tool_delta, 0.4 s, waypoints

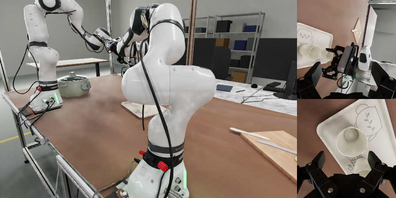R -97 338 1198, -3 100 -2, 100 4 7, 88. L -150 148 1369, 69 43 -57, 38 -90 -22, 88. Camera 469, 0 33 95, 100 0 0

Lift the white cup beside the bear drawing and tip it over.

R507510519496500499501 L503499503499499500501
